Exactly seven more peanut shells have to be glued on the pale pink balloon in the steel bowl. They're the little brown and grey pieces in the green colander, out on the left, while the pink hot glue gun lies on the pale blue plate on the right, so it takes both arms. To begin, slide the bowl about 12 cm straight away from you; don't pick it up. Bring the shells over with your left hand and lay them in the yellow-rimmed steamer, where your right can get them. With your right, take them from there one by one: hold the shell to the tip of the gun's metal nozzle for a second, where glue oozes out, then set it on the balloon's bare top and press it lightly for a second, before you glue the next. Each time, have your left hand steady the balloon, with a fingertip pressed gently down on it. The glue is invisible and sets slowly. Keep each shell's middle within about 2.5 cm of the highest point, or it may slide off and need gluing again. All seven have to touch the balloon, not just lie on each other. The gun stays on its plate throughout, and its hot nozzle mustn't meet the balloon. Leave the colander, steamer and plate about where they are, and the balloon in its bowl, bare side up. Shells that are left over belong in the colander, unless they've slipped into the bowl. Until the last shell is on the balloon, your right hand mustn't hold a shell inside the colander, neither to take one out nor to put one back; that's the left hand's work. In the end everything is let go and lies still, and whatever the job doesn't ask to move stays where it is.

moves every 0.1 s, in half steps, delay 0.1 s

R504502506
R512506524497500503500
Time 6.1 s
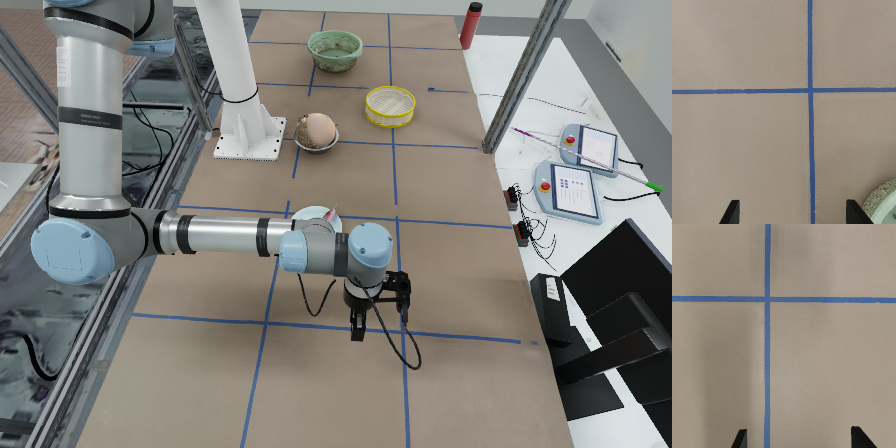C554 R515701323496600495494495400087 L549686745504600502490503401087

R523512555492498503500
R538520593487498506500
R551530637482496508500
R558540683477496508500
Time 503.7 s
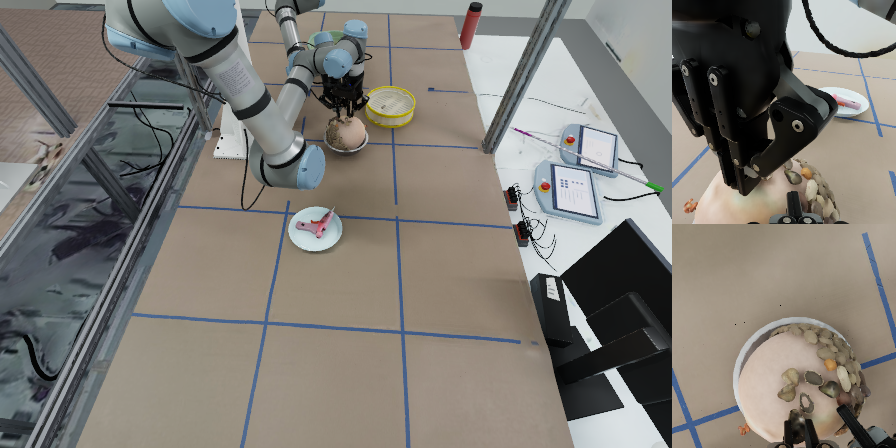C554 R518707527498600505407497538015 L507710528519552417402500478000

R501514496
R501510496
R501508496
R501506496
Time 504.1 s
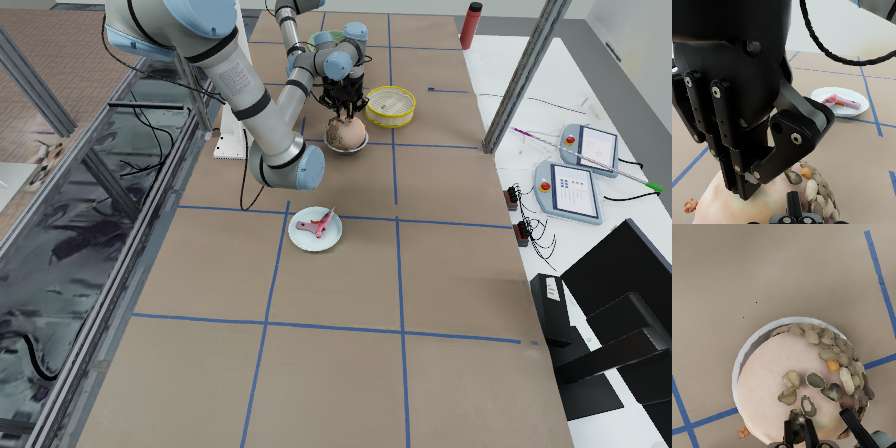C554 R518709527498600505407497538015 L507710528519552417402500478000

R501504498
R501502498500502500514
R501502498500502500508
R500500500500502500508
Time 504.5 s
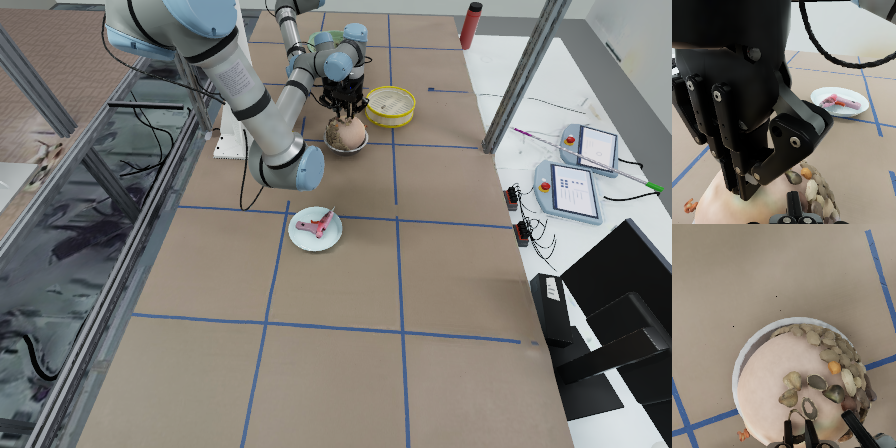C554 R518709527499600504407497538015 L507710528519552417402500478000

R500500500500500500508
hold
hold
hold
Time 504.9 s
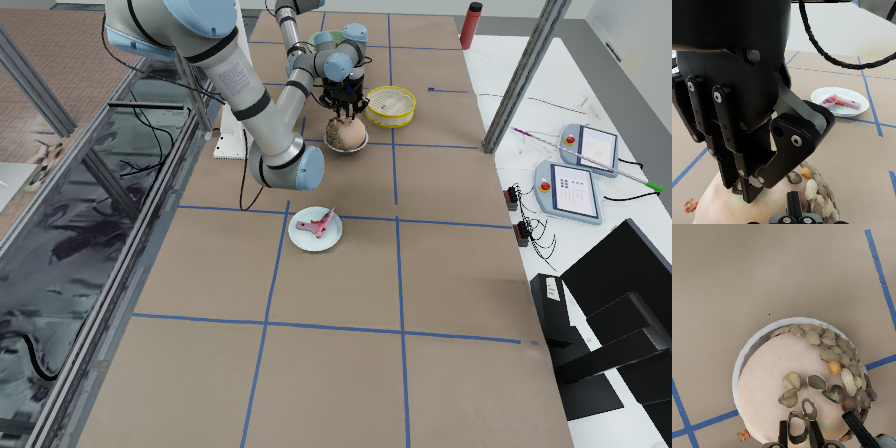C554 R518709527499600504408497538023 L507710528519552417402500478000

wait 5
R500494500
R500490500
R500486500
R499484502
R502484501
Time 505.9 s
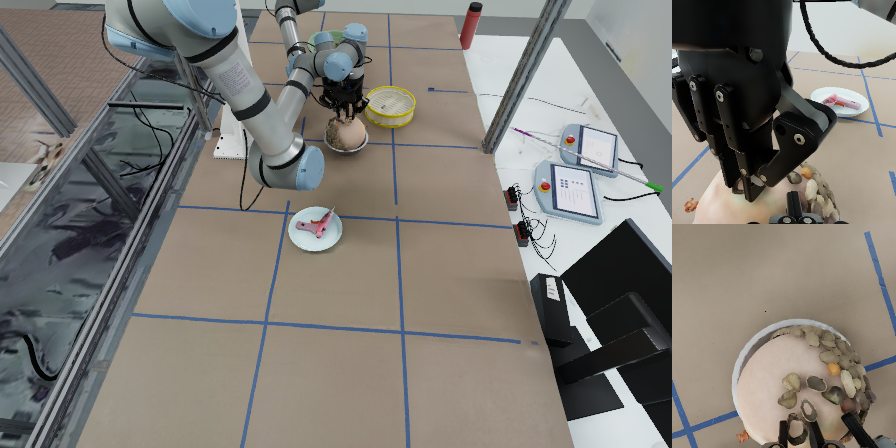C554 R518709527498600504408497538023 L507710528519552417402500478000

R502484501
R504484500
R504486500
R504488501
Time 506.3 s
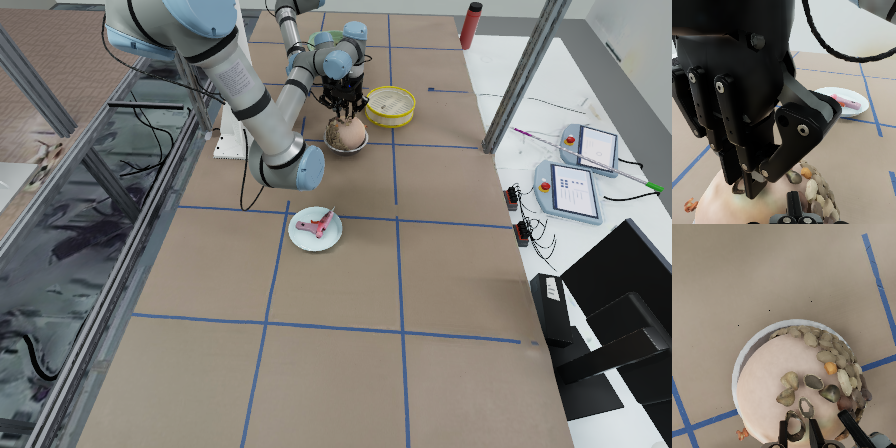C554 R518708527498600504408497538023 L507710528519552417402500478000

R504492501500500500477
R504494501500500500477
R504494501500500500477
R504496500
